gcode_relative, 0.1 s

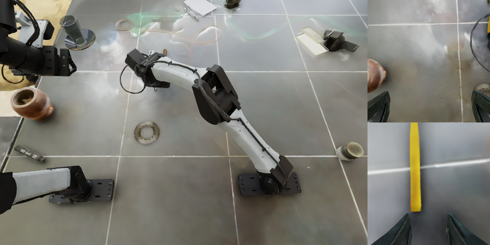R 451 55 22, 57 -14 -81, -15 -99 7, 39. L 291 322 285, 52 -1 -86, -4 -100 -1, 90. Camera -111 -19 708, 46 -2 -89, -4 -100 0

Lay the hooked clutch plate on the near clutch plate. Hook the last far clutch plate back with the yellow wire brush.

T1 G91 G1 X-4.1 Y-0.2 Z7.3 A0.1 B1.1 C0.1 S43.0
T2 G91 G1 X5.9 Y-9.6 Z-7.9 A0.1 B-1.2 C-0.4 S87.1
